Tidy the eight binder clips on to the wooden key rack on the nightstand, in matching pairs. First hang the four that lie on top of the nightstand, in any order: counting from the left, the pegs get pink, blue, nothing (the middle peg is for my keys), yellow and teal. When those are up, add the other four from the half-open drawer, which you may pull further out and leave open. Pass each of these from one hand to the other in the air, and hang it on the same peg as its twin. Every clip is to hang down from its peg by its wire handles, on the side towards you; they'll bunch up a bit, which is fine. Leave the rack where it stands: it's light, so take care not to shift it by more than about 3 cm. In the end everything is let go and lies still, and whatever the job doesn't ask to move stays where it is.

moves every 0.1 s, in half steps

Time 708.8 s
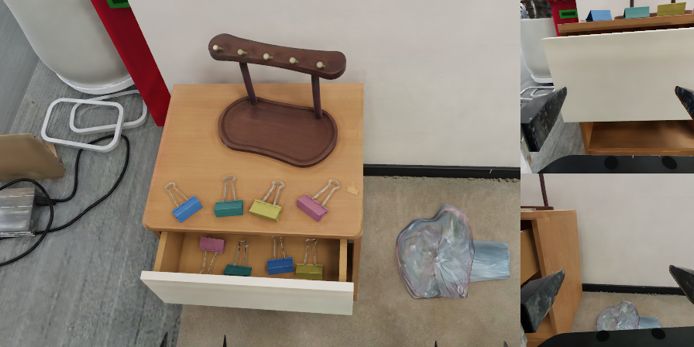C560 R549719295507502600600493493102e539717129 L437724303508503600600505492101e423718139

L500480504492502499500
L501460508484506499500
L498404526470506496489e436520568
L497374540455504493489e429536643
L496364562452492495483e201436784
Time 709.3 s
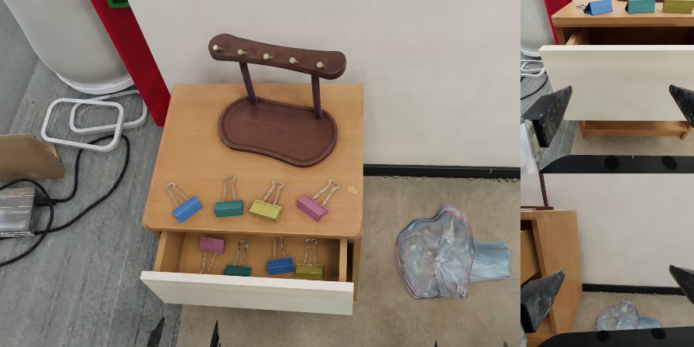C560 R549719295507502600600493493102e539717129 L436712308511527596599497490091e413720153

L503394552472492496489e221416740
L504432562448484501493e243362813
L497458584434468502492e346354856
L485466607424452505494e466368873
L474480624420438509487e401166903
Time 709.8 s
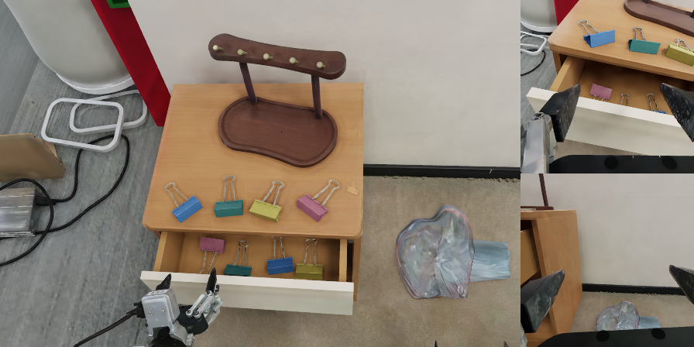C560 R549719295507502600600493493102e539717129 L443700323506546588598482503076e386707198

L473480636423428511490e430062887
L432492631421418519493e477024826
L374504628419400523500e539052762
L323488617434398528500e558116689
L308458604452404527500e566188626
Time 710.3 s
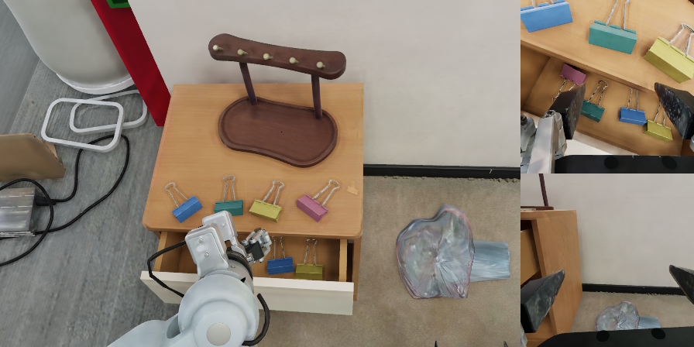C560 R549719295507502600600493493102e539717129 L455707339488578562595490531068e386663245

L329432581477424523500e548284567
L389432555499458514500e525388522
L463476518502488506500
L496504498
hold
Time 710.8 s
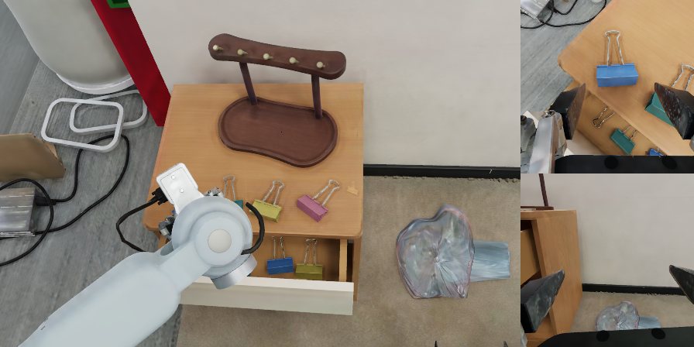C560 R549719295507502600600493493102e539717129 L437698347467579552584499554068e391639253

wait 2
L493510508502498502500
L489522517504496504500
L483536521504494504500
L481542523504492504500e517486509
L483532521504494504500e516474507
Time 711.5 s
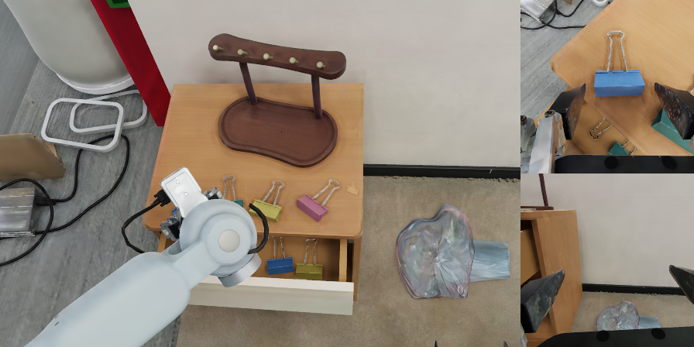C560 R549719295507502600600493493102e539717129 L434705352463576553582499558068e393639254

L483514517504496506500
L491506509502498502467
L498504504502500500467
L500502502500500500476e508468501
L500500500500500500487e510462501
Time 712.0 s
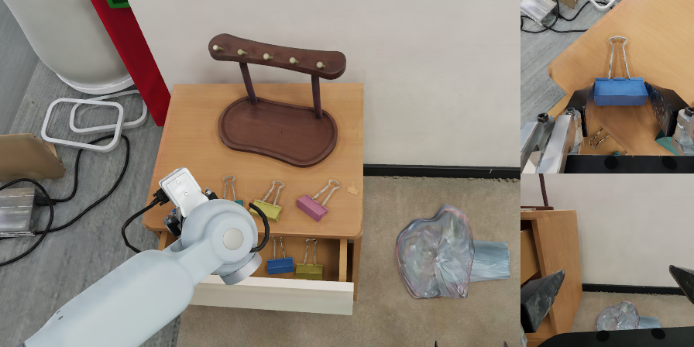C560 R549719295507502600600493493102e539717129 L433706353462575554581499559050e395635254

L498484500500500502487
L500468502500500502487
L515436519512510501490
L528414536524522502490
L541422543536532502490e469468480
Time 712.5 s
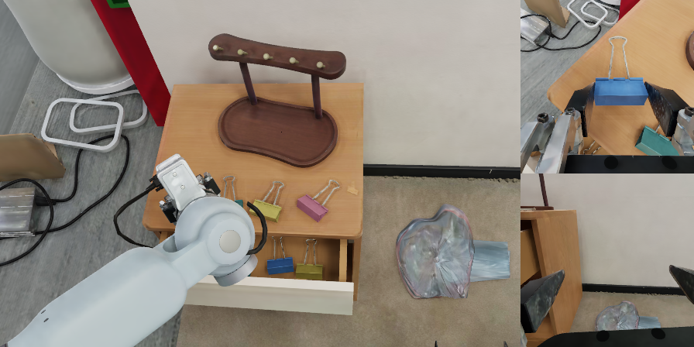C560 R549719295507502600600493493102e539717129 L436693359466567566586494550050e393629253

L549440545542538503490e463484478
L549454539544540505490
L551458539544540505490
L551462539542540505490
L549464541542540503490
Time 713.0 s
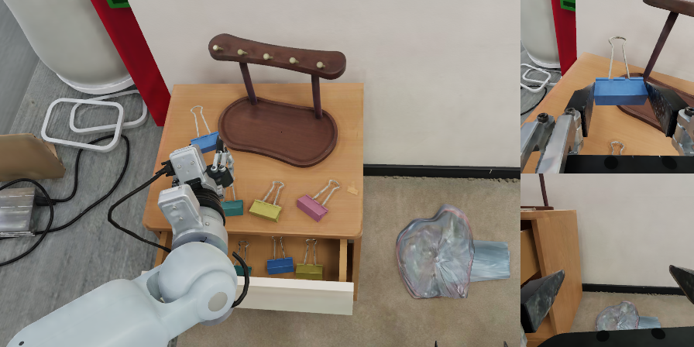C560 R549719295507502600600493493102e539717129 L448679370491535593598484516050e385629248

L545460543542540503490
L541460545542538505490
L540452558540532503490e504544506
L536448568536528504490e521546517
L528450568522518501490
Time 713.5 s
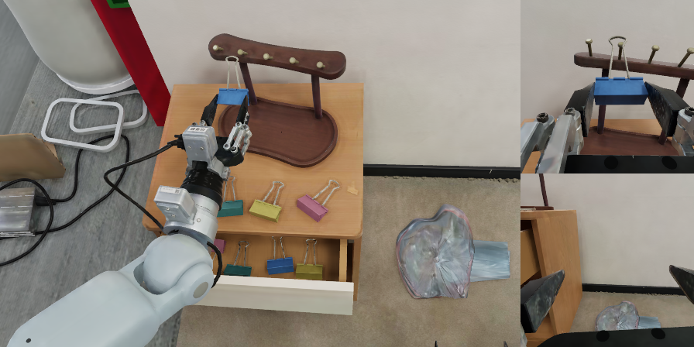C560 R549719295507502600600493493102e539717129 L462665385525497597596489475050e385637249

L514454563512508501490
L509464544506502500490
L502478528
L501492514
L500494506
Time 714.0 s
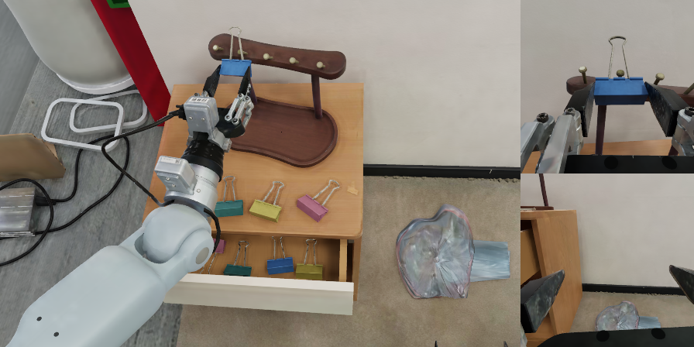C560 R549719295507502600600493493102e539717129 L464660393527493596596491472050e390638252

L500498500
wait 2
L506504504506500500490
L509510509510498497490
L511528515
L505534520
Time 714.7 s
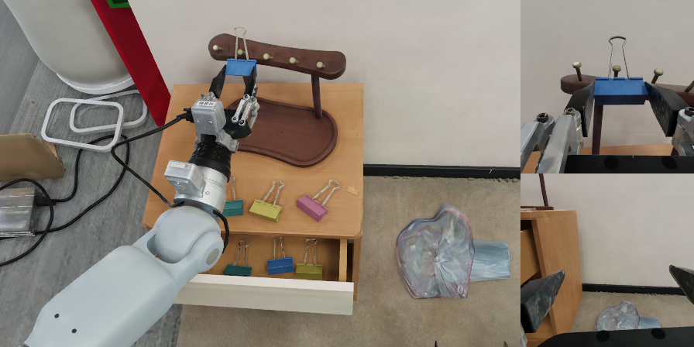C560 R549719295507502600600493493102e539717129 L466661394526489596596490472050e393641254

L501534510
L498536498
L499538488e492532495
L499538482e487534491
L497530486
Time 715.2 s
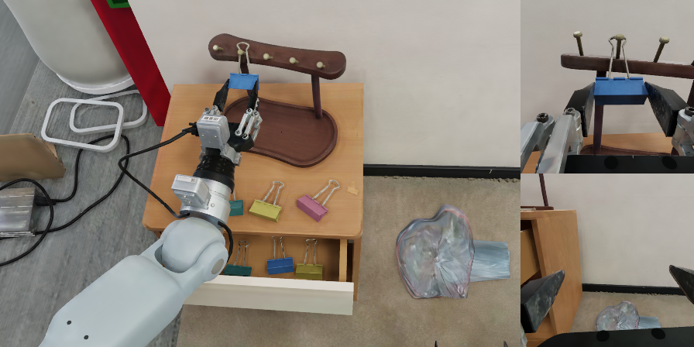C560 R549719295507502600600493493102e539717129 L466670393526489596596491473050e394647254

L499518490
L502504496
hold
hold
hold
L500502498500500500519
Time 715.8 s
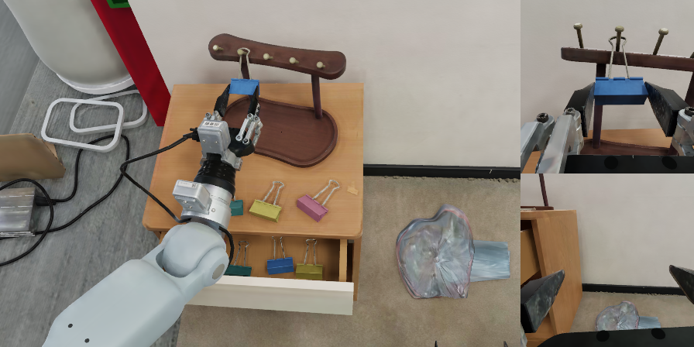C560 R549719295507502600600493493102e539717129 L466672392526489596596491473051e393648253

L500500498500500500519
L495500486500500500515
L492500474500500500505
L488506443494502502500
L489512415488506507500e425494455
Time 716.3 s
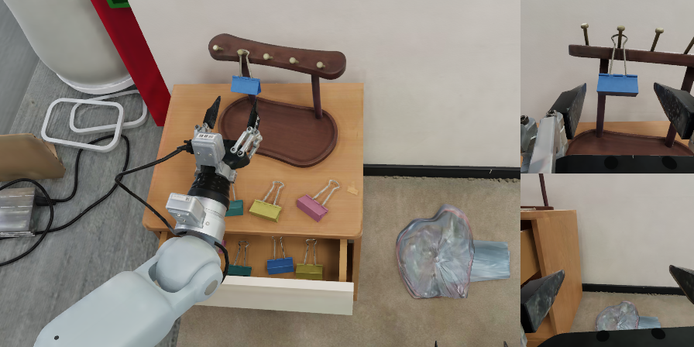C560 R549719295507502600600493493102e539717129 L463673385526492596596492473067e387645250

L502532402467512516500e414476443
L516550401447516523500
L526538404444520526500
L524536410446520528500
L519546415444518530500
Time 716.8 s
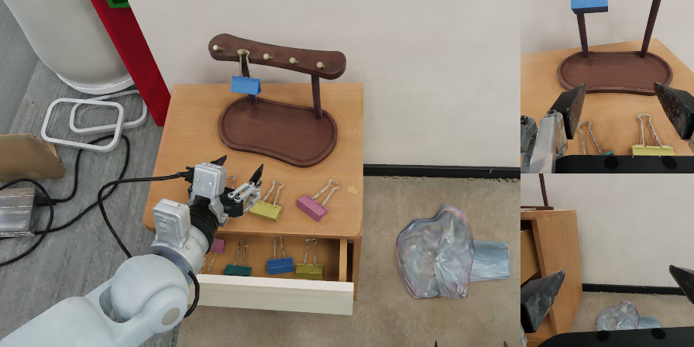C560 R549719295507502600600493493102e539717129 L464688361534544583593498463067e373635240

L517546417444516530500e506462502
L513536427451514525500e519464511
L512530439457512521500
L502522464469508516500
L501512482483506509500
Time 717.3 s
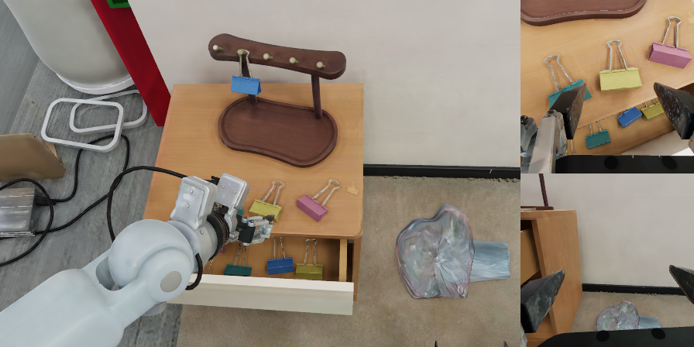C560 R549719295507502600600493493102e539717129 L467697344530577556588499453067e377626243

L497506492492502505500e514466503
L498502498e510470501
L496498502
hold
hold
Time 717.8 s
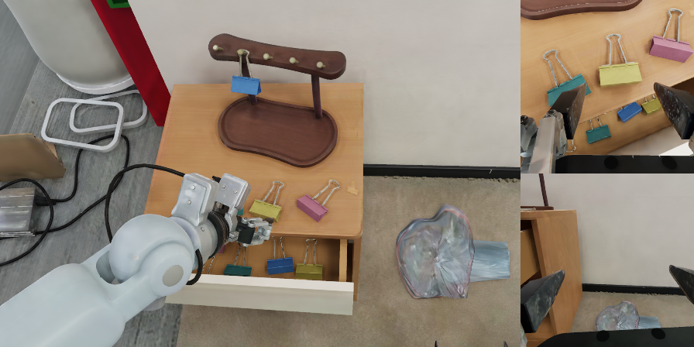C560 R549719295507502600600493493102e539717129 L467698344530579554588500453067e379622243

hold
L502502502500496500500
L504502502500490500500
L504504500500490500500e516472505
L506504498500494500500e518464503
hold
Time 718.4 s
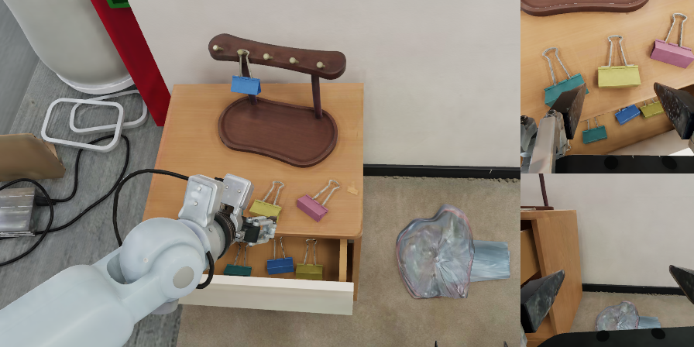C560 R549719295507502600600493493102e539717129 L468698344526579556591499458067e382618244

hold
hold
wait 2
L502500498500494500500
L504500498500488500500
L508500495500490500500
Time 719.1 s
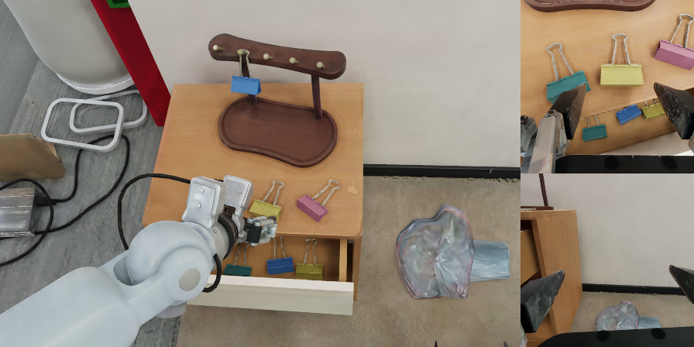C560 R549719295507502600600493493102e539717129 L467698344523579557593500463067e383618244

L506498498500492500500e516474503
Le514476501
hold
hold
hold
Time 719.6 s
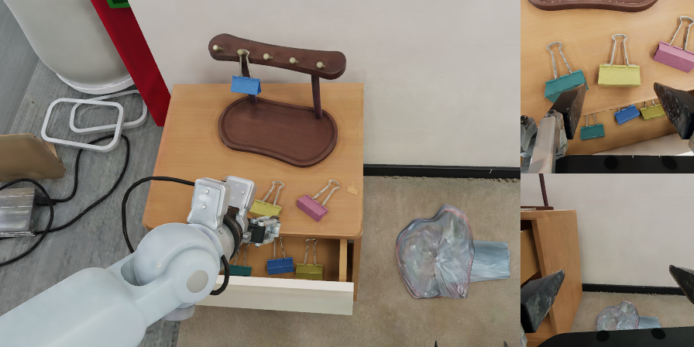C560 R549719295507502600600493493102e539717129 L468698344521579558594500466067e385614245

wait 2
L500500500500506500500
L498500500500514498500
L494500502500514500500
L490500505500512500500e502478494
L498500502500508500500e508476495
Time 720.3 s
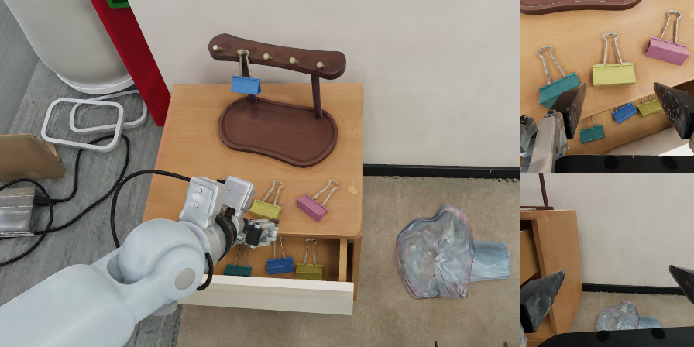C560 R549719295507502600600493493102e539717129 L469698343528579555590498456067e383613243

L492498506
hold
hold
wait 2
L502514506500494500491
L505528510500490500491
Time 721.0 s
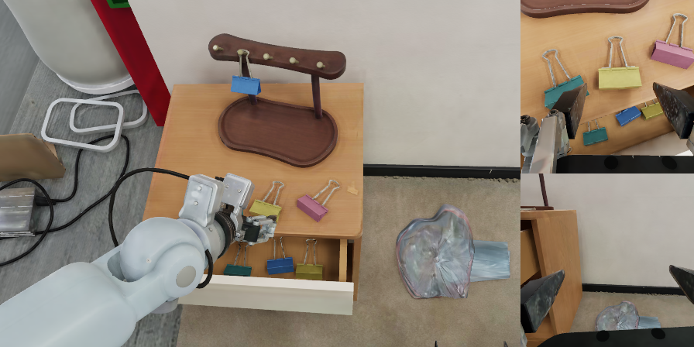C560 R549719295507502600600493493102e539717129 L468699345527578556591499458063e385612244

L509540513498494500493
L509540517498496500500e531504520
L503530518e527496514
L501520512
L497508508500500502477
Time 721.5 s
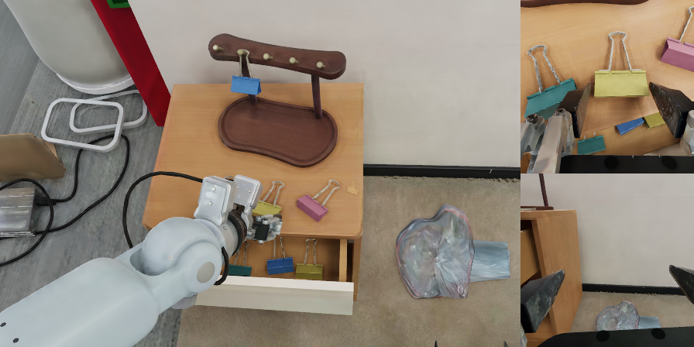C560 R549719295507502600600493493102e539717129 L470706348525579556592499461059e390613248

L500504502500500500477
L500502498500500500483
L500502498500500500487e510484499
L500486500500500500487e510476495
L498470500498500502487
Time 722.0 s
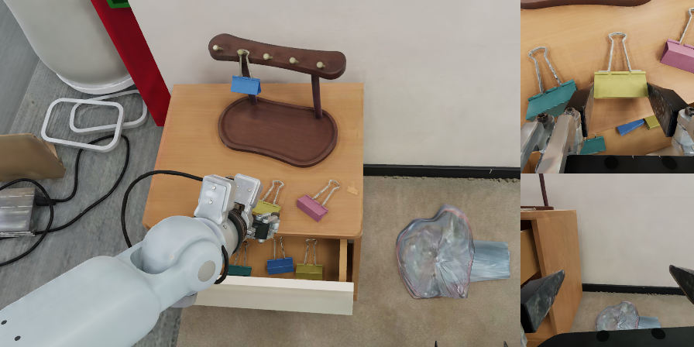C560 R549719295507502600600493493102e539717129 L470706348525579556592499461050e392611248

L505436518514500495490
L512410537529502490490
L519416545543504485490
L527430548553504481490
L529450542553506479490
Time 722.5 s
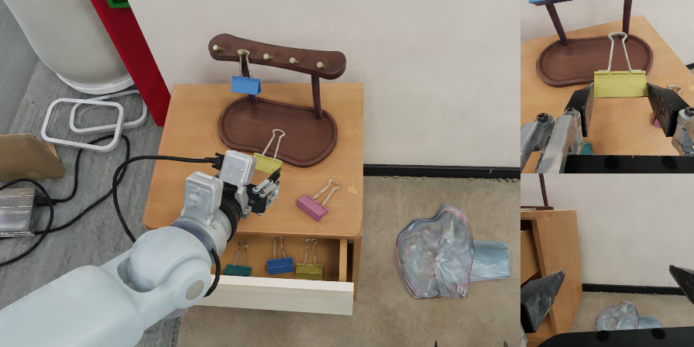C560 R549719295507502600600493493102e539717129 L474684361534550579591503459050e387612245

L527456542551506481490e485562513
L523454549553504481490e497570520
L521450553553502479490
L522446563547502483490
L523442573541502485490
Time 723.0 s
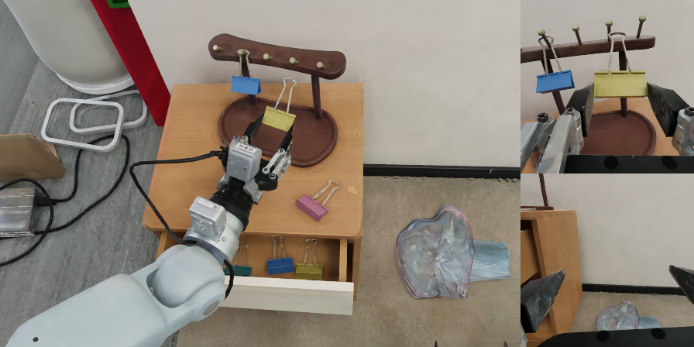C560 R549719295507502600600493493102e539717129 L482669374543503590590508457050e389625250

L519444571527500490490
L512456565516498495490e533540522
L507464546508498495490e519530511
L500480530
L499492512
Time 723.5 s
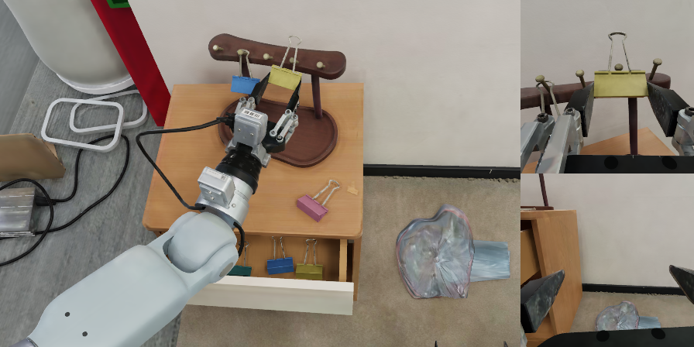C560 R549719295507502600600493493102e539717129 L485660386543492590590509458050e397632255

L500496504
hold
hold
L500506506
L503514510498500502490
L505524514496500504490
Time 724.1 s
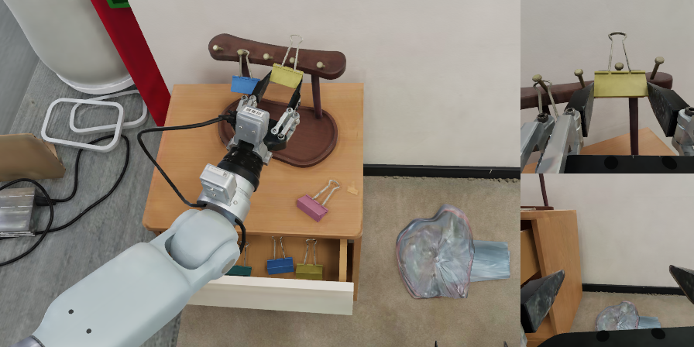C560 R549719295507502600600493493102e539717129 L485662387543493590590509458050e398633256

L503528518
L497534508
L490536495498498502490
L487534485
L489532481e480520493
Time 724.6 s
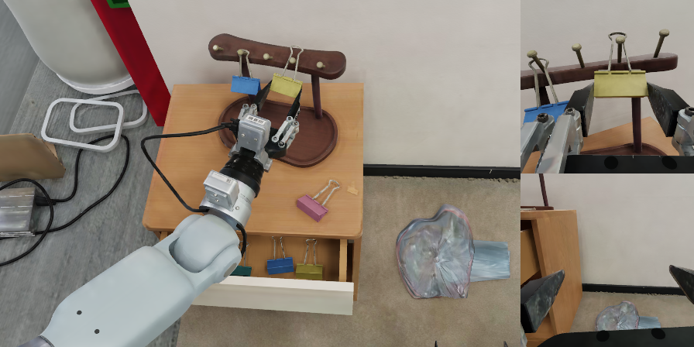C560 R549719295507502600600493493102e539717129 L484669387543494590590511458050e399635256

L491526485e482522493
L493520490
L498506496
hold
hold
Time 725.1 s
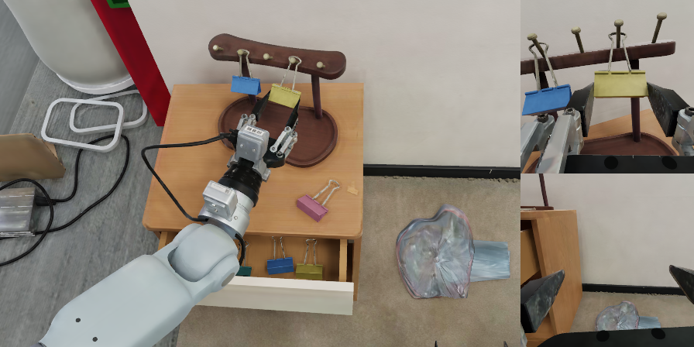C560 R549719295507502600600493493102e539717129 L483672385543495590590510458050e396638255

hold
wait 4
L500500498500500500519
L500500498500500500519
L495500488500502500515
L488498477500500500505
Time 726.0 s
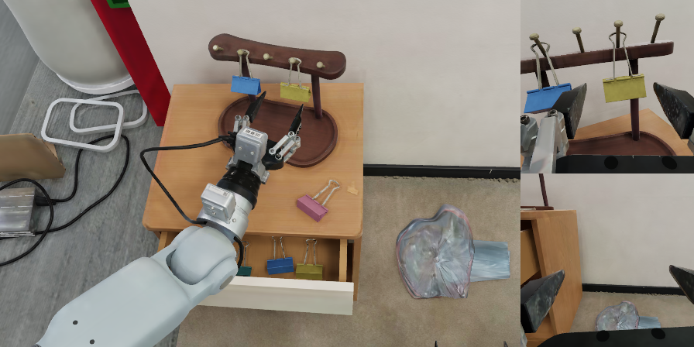C560 R549719295507502600600493493102e539717129 L482672384543495590590510458067e394637254

L471506448494496500500
L465512420486496501500
L456536413464486504500e425476453
L455552419444476506500e439474458
L463546422440474504500
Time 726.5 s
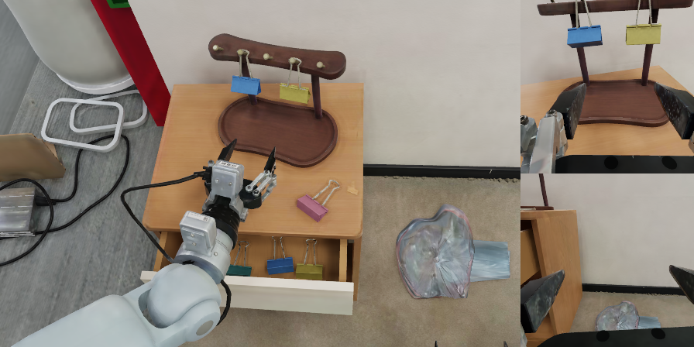C560 R549719295507502600600493493102e539717129 L468682367527525593596502471067e381632246

L463538428442474504500
L458542433440474504500
L454544437440474506500
L455536449448474505500e512492507
L459532457454476505500e517502513
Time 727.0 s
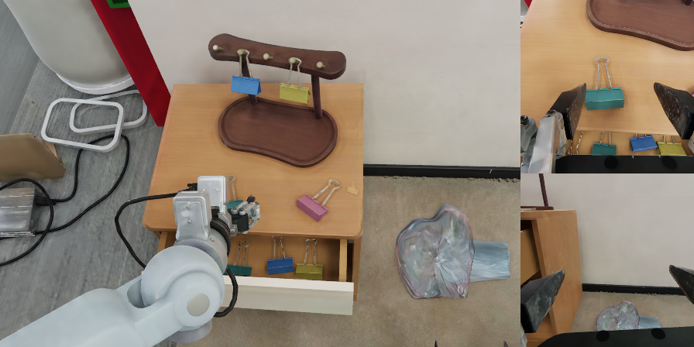C560 R549719295507502600600493493102e539717129 L456695349504570571600498496067e380626245

L472524472468484502500
L483512487480490501500
L492506495492496501500
hold
hold
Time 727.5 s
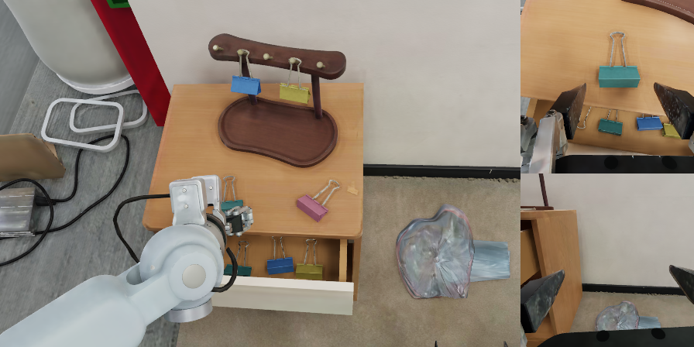C560 R549719295507502600600493493102e539717129 L453698346499579562600499503067e382626246

hold
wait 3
L501512510
L499522518
L496538526
L496544530
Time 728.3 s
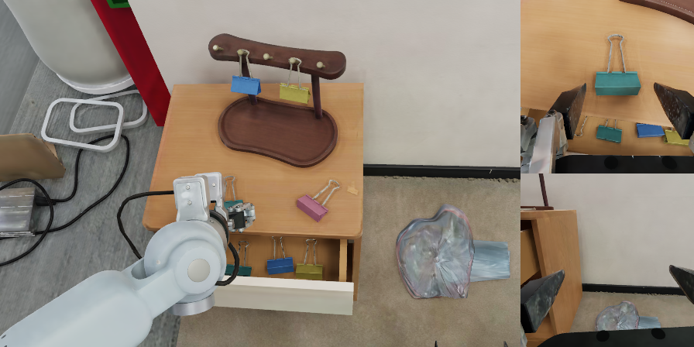C560 R549719295507502600600493493102e539717129 L454702350500578562600499502067e384627248

L496536524498500502500
L495526516
L499512508498500500468
L498508502498500500468
L500502502500500500477
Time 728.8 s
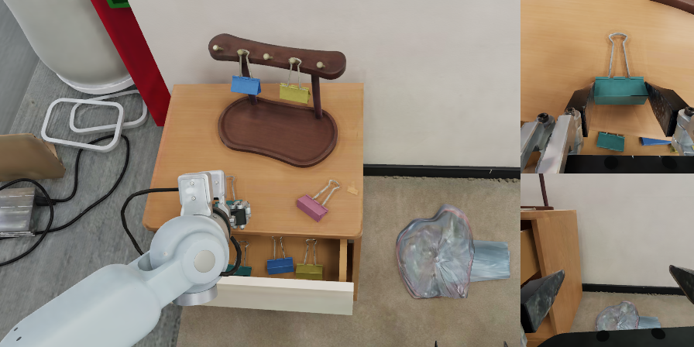C560 R549719295507502600600493493102e539717129 L453706352500579561600499502049e386629249

L500500500500500500487
L500484502500500500487
L500470502500500500487
L519434515512502497490
L538410526524504494490
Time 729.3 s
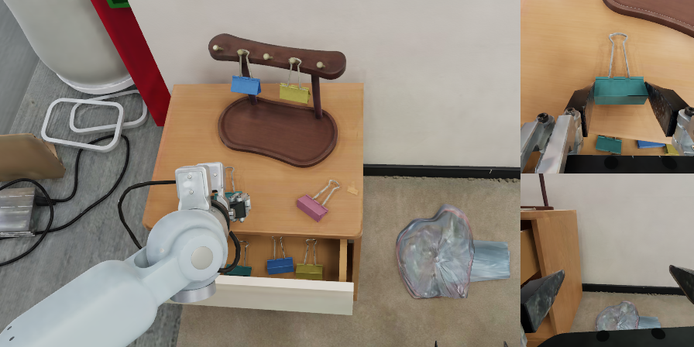C560 R549719295507502600600493493102e539717129 L454701354500577563600499501050e386627249

L568408532542510491490
L588420532553514487490
L600438524555516486490e505542508
L598444526553516487490e515550515
L602446526553516487490
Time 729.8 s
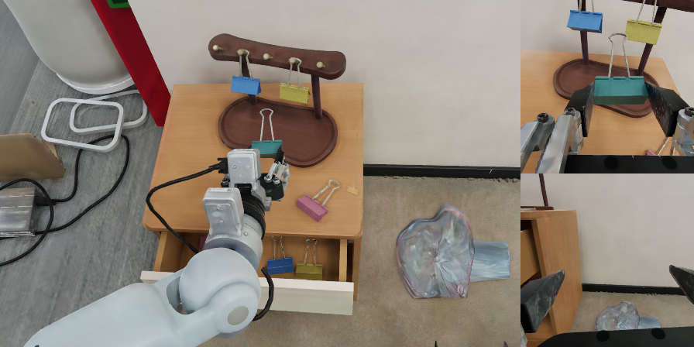C560 R549719295507502600600493493102e539717129 L477676365516534593599490486050e388633251

L596440530553514487490
L583446541543512489490
L566446554536508492490
L540448560522504495490e547528521
L526460556510500497490e539520516
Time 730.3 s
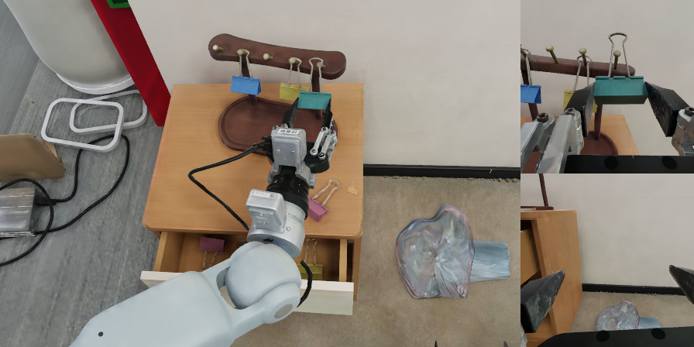C560 R549719295507502600600493493102e539717129 L495662374527502596596490473050e399639256

L509470544
L508480528
L499492514
L498494506
hold
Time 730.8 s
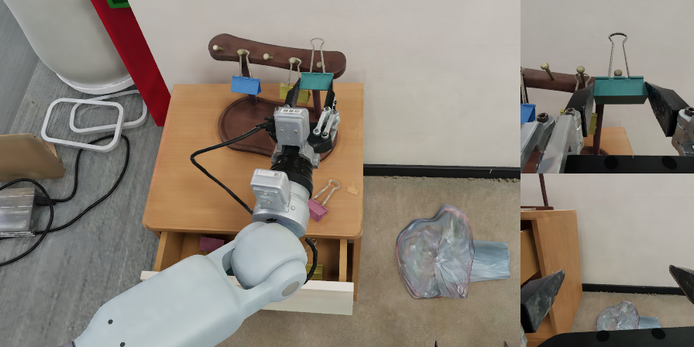C560 R549719295507502600600493493102e539717129 L497658380526501597596489474050e403640258

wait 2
L500506506
L503514512
L505524516500502500490
L505532518
L499538508
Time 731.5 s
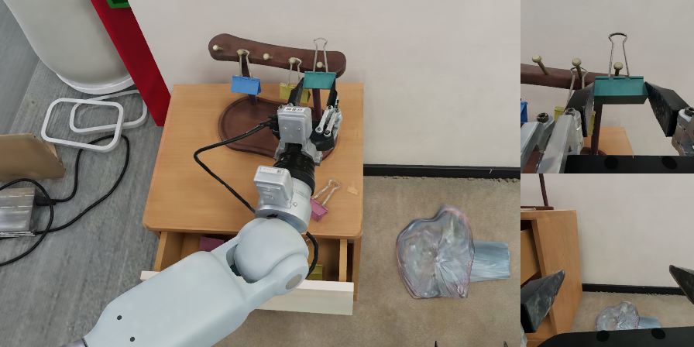C560 R549719295507502600600493493102e539717129 L498662383527500596596489473050e405642259

L498540494
L499540484
L499540480
L499530484
L497522490e492518497
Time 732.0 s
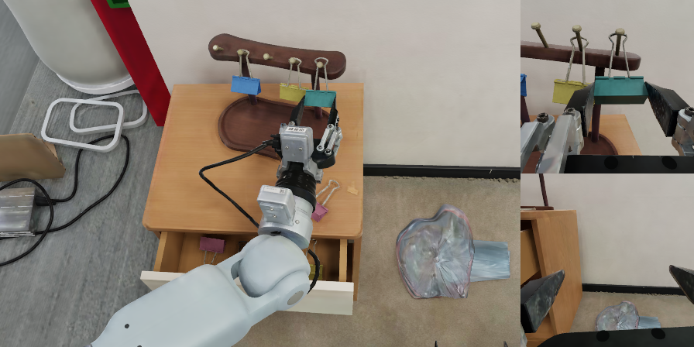C560 R549719295507502600600493493102e539717129 L498669380527500596596489473050e405645258

L498510494e494514496
L498508498
hold
hold
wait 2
R498496502496498500500 L500502498500500500519
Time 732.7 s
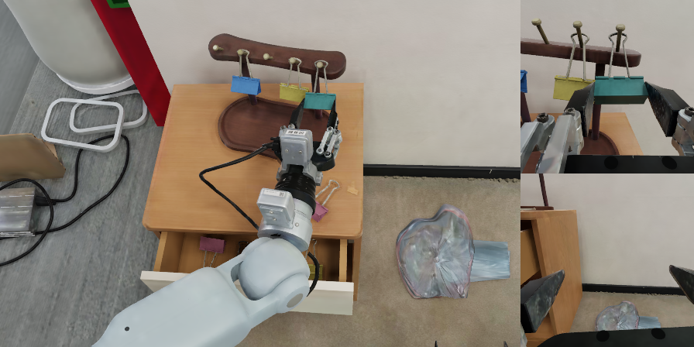C560 R549719295507502600600493493102e539717129 L498670380527500596596489473050e404647258

R494492504492498501500 L500502498500500500519
R491476511486496501493e559502514 L497500486500500500515
R485468517482494501493e580504527 L492500474500500500505
R479458519482490499490 L484508443494506504500
R477460517482490501493 L479514419489510509500
